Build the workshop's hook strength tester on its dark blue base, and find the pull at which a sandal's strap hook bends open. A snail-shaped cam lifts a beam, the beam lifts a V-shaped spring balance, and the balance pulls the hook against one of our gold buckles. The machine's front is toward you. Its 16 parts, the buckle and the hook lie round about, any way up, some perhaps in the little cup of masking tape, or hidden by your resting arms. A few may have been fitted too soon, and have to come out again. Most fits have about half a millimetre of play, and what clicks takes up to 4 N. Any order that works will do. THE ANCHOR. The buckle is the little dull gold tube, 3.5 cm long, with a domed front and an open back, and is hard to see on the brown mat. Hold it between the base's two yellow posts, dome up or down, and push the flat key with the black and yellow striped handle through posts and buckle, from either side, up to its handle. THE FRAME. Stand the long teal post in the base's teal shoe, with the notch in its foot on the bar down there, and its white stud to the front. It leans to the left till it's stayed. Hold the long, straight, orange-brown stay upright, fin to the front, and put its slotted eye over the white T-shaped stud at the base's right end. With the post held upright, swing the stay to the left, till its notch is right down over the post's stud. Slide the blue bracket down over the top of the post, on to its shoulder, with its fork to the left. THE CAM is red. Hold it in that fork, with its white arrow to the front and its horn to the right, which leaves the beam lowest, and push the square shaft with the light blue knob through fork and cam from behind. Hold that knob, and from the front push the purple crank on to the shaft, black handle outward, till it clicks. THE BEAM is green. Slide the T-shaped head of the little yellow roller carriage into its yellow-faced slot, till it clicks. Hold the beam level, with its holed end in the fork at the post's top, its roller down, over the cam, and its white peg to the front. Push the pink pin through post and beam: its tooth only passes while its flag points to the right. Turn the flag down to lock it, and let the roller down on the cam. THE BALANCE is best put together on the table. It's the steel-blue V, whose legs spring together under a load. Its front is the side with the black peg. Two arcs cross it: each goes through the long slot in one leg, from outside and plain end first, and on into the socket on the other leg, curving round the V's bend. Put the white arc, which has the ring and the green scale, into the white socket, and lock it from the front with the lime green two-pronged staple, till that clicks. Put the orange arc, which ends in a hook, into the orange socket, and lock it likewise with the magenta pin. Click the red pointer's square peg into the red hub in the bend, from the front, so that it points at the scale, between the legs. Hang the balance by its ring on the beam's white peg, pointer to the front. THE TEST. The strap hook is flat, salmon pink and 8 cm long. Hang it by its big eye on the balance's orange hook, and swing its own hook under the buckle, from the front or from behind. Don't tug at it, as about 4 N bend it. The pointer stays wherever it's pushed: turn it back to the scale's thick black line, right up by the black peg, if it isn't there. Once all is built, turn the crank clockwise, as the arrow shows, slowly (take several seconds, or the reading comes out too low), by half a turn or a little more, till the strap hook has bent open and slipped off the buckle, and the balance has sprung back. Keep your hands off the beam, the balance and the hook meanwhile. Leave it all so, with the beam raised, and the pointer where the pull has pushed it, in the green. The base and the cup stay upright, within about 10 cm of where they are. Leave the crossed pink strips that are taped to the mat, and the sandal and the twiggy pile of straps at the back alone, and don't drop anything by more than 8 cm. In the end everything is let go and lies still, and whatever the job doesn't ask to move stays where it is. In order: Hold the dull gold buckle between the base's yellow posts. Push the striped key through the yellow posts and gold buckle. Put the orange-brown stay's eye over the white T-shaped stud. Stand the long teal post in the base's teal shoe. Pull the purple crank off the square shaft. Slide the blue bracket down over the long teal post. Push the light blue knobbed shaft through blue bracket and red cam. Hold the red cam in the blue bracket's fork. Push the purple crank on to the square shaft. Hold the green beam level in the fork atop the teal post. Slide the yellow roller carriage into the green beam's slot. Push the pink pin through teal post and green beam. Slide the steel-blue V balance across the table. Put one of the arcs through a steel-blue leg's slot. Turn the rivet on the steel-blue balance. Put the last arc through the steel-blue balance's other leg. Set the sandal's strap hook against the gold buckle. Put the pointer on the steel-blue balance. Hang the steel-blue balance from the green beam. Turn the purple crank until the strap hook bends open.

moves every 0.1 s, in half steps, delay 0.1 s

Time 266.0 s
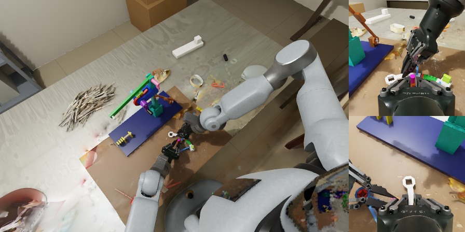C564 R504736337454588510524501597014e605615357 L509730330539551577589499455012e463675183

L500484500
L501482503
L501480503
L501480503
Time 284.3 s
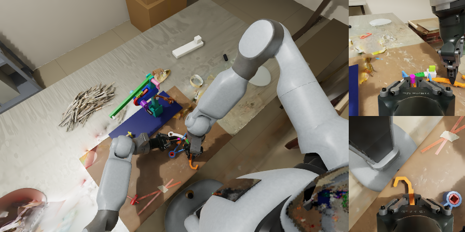C564 R522736304495596474401499516012e566590354 L510726329581550531536498407012e445667218

R500500504499492502490
R501500506499486502490
R502500511500484500490
R502500511501484498490e509510504
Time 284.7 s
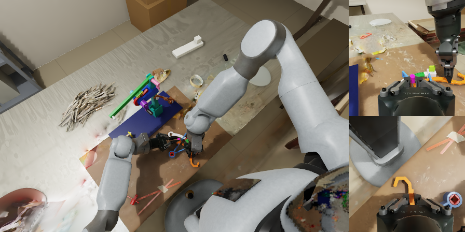C564 R523736305497596474400499506012e568591355 L510726329581550531536498407012e445667218

R501500510500488500490e519516507
hold
hold
hold
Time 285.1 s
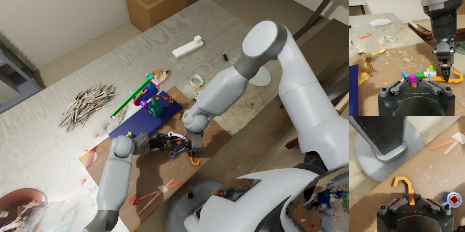C564 R523736307499597474400499499012e569592355 L510726329581550531536498407012e445667218

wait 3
R501500503500498500490
R498500506502494501490
R495500508
R493500507e513514506
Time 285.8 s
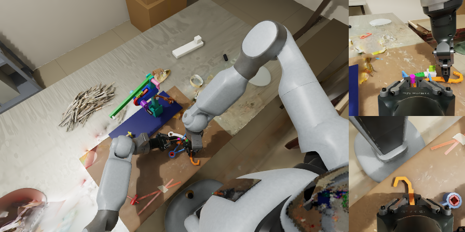C564 R523736307499597474400498497012e570593355 L510726329581550531536498407012e445667218

R492500509500498500490e517516506
R492502505
R493500503
hold
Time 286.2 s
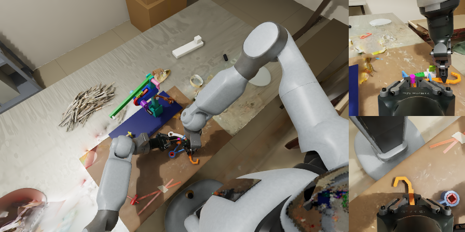C564 R521736308499597474400498496012e571594356 L510726329581550531536498407012e445667218

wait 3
R496500502
R491500506
R488500507
R488500507
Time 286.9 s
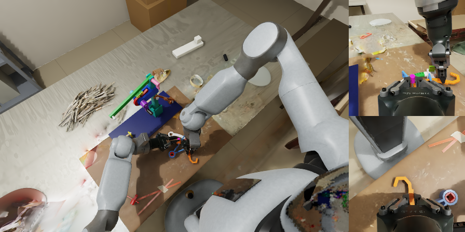C564 R520736309499597474400498496012e571595356 L510726329581550531536498407012e445667218

R492500505e514516504
R492500505e516518505
R491500503
R492500505
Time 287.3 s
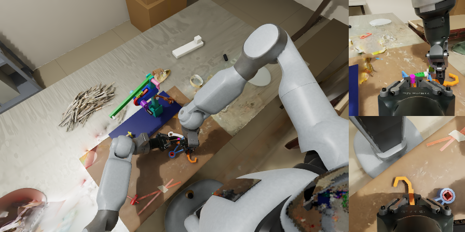C564 R519736310500597474400499496012e572597356 L510726329581550531536498407012e445667218

R494500506
R491500506
R492500505
R496500502e509512504
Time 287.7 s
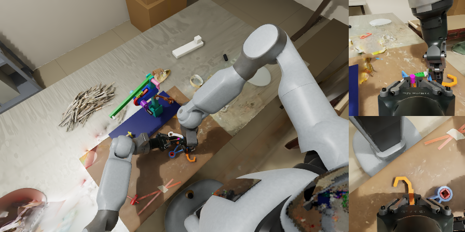C564 R518736311500597474400498496012e572597356 L510726329581550531536498407012e445667218

Re511512502
hold
hold
hold
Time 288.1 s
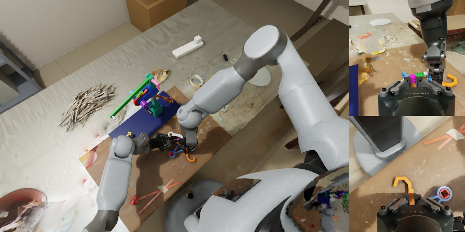C564 R518736311500597474400499496012e573598357 L510726329581550531536499407012e445667218

hold
L500502500
L500506500
L500508500
L500510500
L500510500
L500512500
L500512500
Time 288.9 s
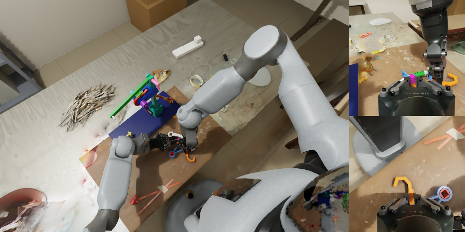C564 R517736311500597474400499496012e573598357 L510727329581550531536499407012e445668218

L501512498
L501512498
L501512498
L501512498
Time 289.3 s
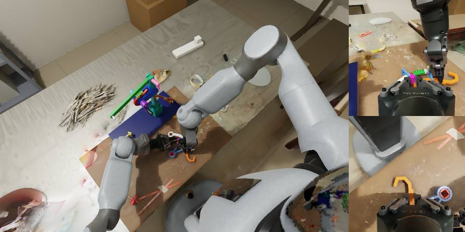C564 R517736311500597474400498496012e573598357 L510729329581550531536499407012e446668219

L501512498
L501510498
L501506498
hold
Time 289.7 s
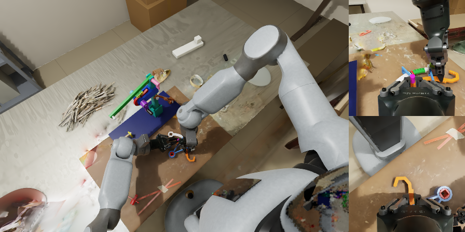C564 R517736311500597474400498496012e573598357 L510730329581550531537499407012e446668219

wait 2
R500500500500498500514 L501502498500500500514
R500500500500498500512 L501502498500500500512
R500500500500500500510 L500502500500500500510
L498498503
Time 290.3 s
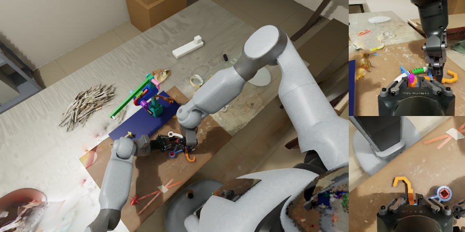C564 R517736311499597474400498496021e573598357 L510731328581550531536498407022e446668219

L497498505
L498498503
L498498503
R502474508 L477484492
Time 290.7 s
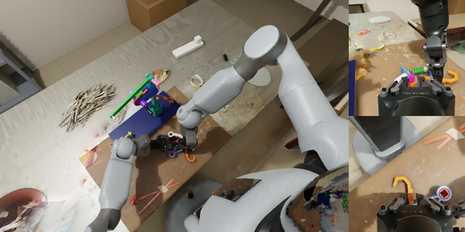C564 R517736311499597474400498496022e573598357 L510731329581550531536498407023e446668218

R501446517 L453470484
R505440537502508501500 L441470469502498501500
R513450546500516500500e564474508 L448474459502496501500
R516470539500514500500e555490507 L468486461
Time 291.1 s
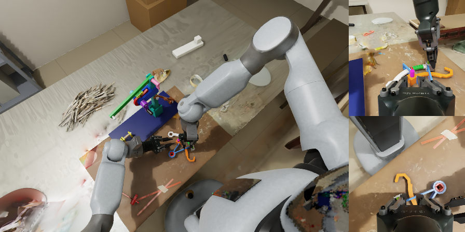C564 R518728316499597474400498499022e578592357 L501726325580550532538499407023e442665213

R513478542500518500505 L473490457501494498500
R521478549500522500505 L469490449504490498500
R524478563500526500500 L457496437500490500500
R526480562501526498505 L464490441501492498507
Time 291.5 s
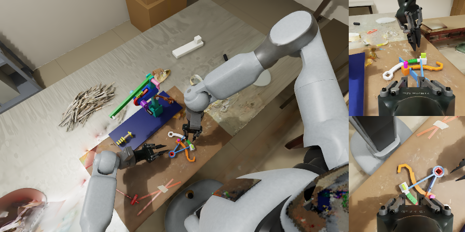C564 R521723325495597474401498513026e590590358 L493725315578550537543500410023e439661201

R525482564501526498505 L464490441503490499507
R524482563501526498500e563506498 L462496437501488498505
R526482567499526497506e563510495 L464496438501488498500e502470427
R523484565498526499505 L464498438501488498500e504468431
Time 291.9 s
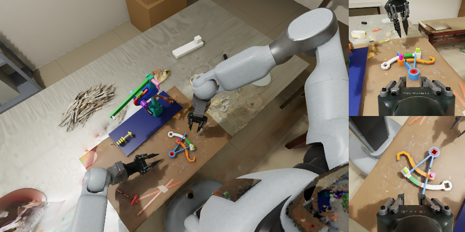C564 R527719337492597476405500531031e601589358 L484723304576549544550500413029e437654186

R523486565498526499500 L465498440501488498500
R524486566501526498505 L461500439501488498507
R526488567501528498505 L464502438501486498507
R528488563499528497500 L465506437501486498505
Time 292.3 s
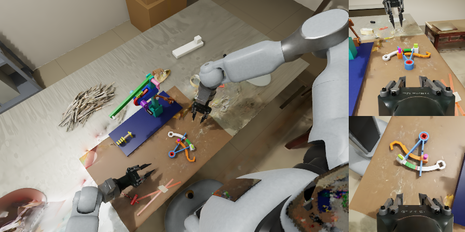C564 R531716349488597477412501547037e610589357 L476723292571547552558501419033e436646174

R529492566500526496506 L467508436499486497500
R529494569500526496505e530516493 L465510437499484497500e505454456
R529496566500526496500e529520495 L465510437500484496500e505456458
R529500566500526496505 L465514437500482496505
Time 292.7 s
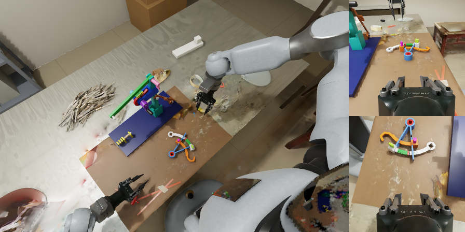C564 R536714362487597479422503563043e615590356 L469724280566545560567501426036e436635164

R529502566502526494500 L460520436499480497505
R530504567502526494500 L464520434498482496500
R532508566502526494500 L465522432498482496500
R533510567503526492500 L463524436499480497500e513478473
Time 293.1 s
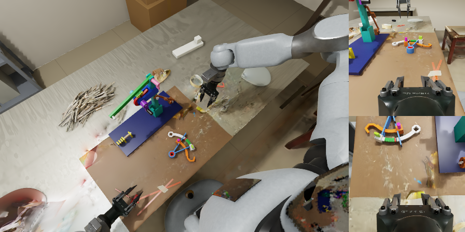C564 R542715374487597482435505576047e618592355 L461727268559542569576499435040e436626159

R533512567503526492500e504524500 L467526433498480496500e522490469
R533516567503526492500e503528502 L465524437499478494500
R533518567503526492500 L462524437500478496500
R533518567503524492500 L464528434500478496500
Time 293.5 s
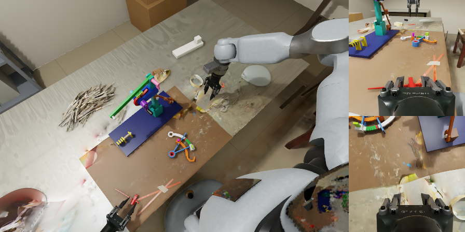C564 R548717387489598486450507586047e618596355 L454731256550540577585497447040e440623154

R532520566504524493500 L479520458499486497500e539518468
R534524565505524492500 L492510483e541524469
R534526565505524492500 L494496501
R521516542503514495500 L497498501
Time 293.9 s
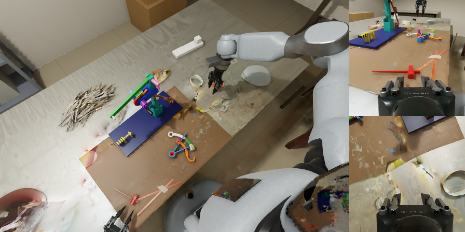C564 R554721400492599490465507594047e615599356 L451734249544539581589496454040e445626149

R521518542504514493500e491526503 Le527518484
R526524552505520492500e483532504 Le535526479
R531528556505522492500
R523520541503514495500
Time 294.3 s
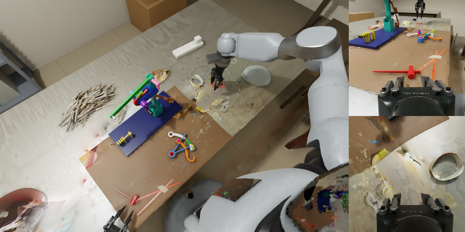C564 R559725409496600494477505597047e612603357 L451734249544539581589496454040e449629147

R516516534505512496500 Le533524486
R515516531505512496500 Le542532482
R517514530502510497500
R514512526502508497500
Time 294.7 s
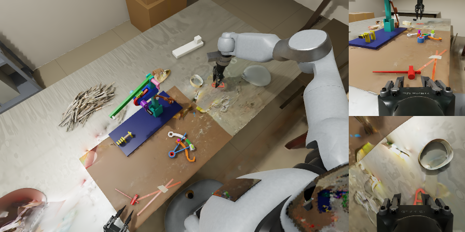C564 R562728416499600497486503599047e609607358 L451734249544539581589496454040e453632145

R510510521504508498500 Le532524487
R507508514503506499500 Le539530487
R507506512501504498500
R507506512
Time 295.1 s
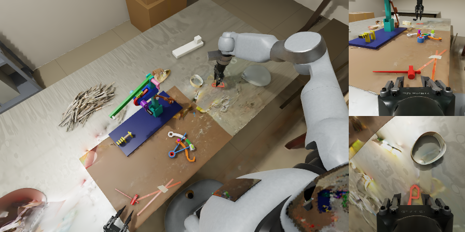C564 R564730420500600499490501600047e607609358 L451734249544539581589496454040e456634144

R505506508501504498500
R507506507 Le534528491
R505506508501504498500 Le539530492
R503504507 L498498503
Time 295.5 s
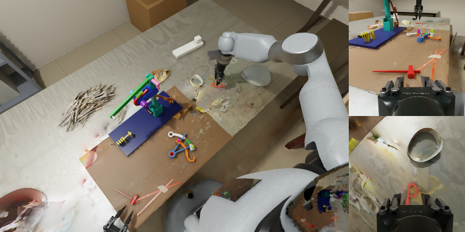C564 R566731422501600500493500600047e606610358 L451734249544540581589496454040e459636143

R501502503 L496498502
hold
hold
hold
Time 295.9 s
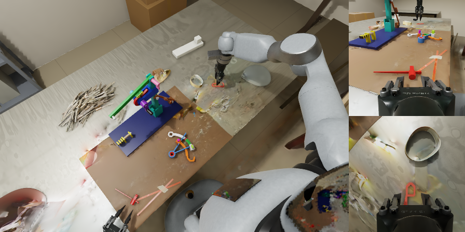C564 R566731423502600500493500600047e605610358 L451733249544539581589496454040e460637143

hold
hold
hold
hold
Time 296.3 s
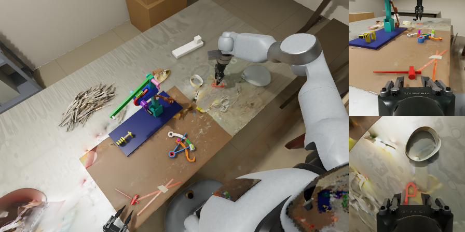C564 R566731423502600500494500600047e605611358 L451733249544539581589496454040e461638143

R500518500 L509510513501502503500
R502536501 L516520527501502506500
R502538501 L517516530
R503528502 L514510526e525532506
R501514503 L506506516e527528503
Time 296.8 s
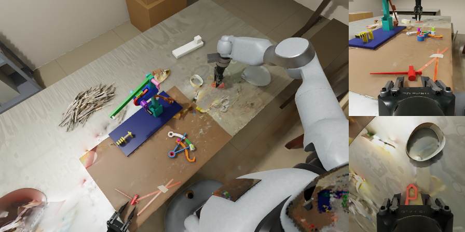C564 R566737422502600499493501600047e603614358 L453737253544540580588498453040e463642144

R501508503 L503502509
R501504503
R499504502
R501504503502500501460 L500500500500500500460
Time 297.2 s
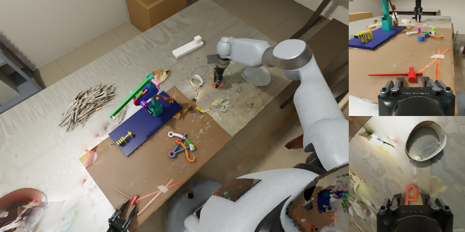C564 R566739422502600500494501600047e602615358 L454737255544540581588498453040e466645144

R501502503502500501460 L500500500500500500460e510508499
R500500500500500500464 L500502500500500500472e510508499
R500500500500500500476 L500500500500500500484
R500500500500500500476 L498500499500500500484
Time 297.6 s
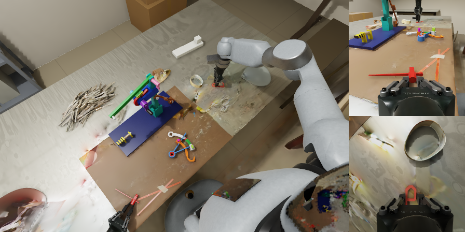C564 R566739423501600500494500600025e602615358 L454737255544540581588498453017e466646144

R500500500500500500476 L498500499500500500484
R500486500 L500486500
R500470500 L501470498
R501460503 L502460501
R501460503 L501460503e513484484
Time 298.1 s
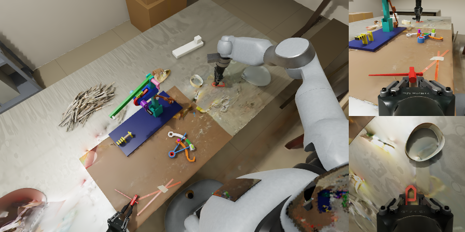C564 R566736423501600500494500600025e603614358 L454734255544540581588498453017e466644143

R500476500 L501476503e513496491
R500490500 L502490501
hold
hold
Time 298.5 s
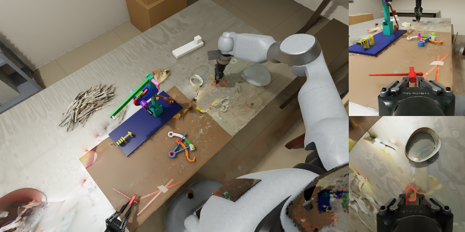C564 R565732423501600500494500600025e605611358 L454730255544540581588498453017e467642141

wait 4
L510492518496504517490
L517482537496508533490
L526466552498512537490
L526466552498514537490
L525468550496516536490
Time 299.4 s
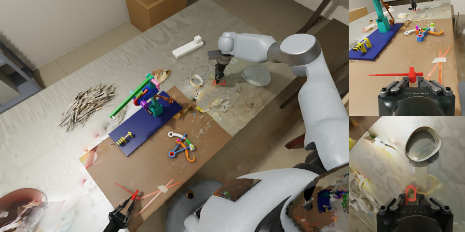C564 R566732423501600500494500600025e605610358 L456728261538553576584515448017e468638139

L525468550496516536490
L528470549494518534490
L531472548496520533490
L529472547496520533490e470504517
